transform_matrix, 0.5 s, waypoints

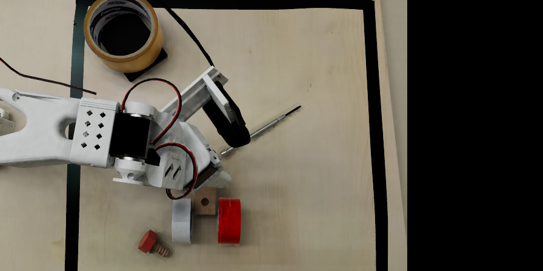R 296 -44 79, 42 -6 -91, -53 80 -29, 25. Camera 286 -73 549, -1 14 -99, 100 1 -1
matrix: -0.738 -0.530 0.418 0.296 -0.604 0.795 -0.057 -0.044 -0.302 -0.294 -0.907 0.079; gripper: 0.025

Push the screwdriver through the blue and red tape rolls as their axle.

matrix: -0.778 -0.536 0.328 0.305 -0.576 0.817 -0.033 -0.028 -0.251 -0.215 -0.944 0.049; gripper: 0.024
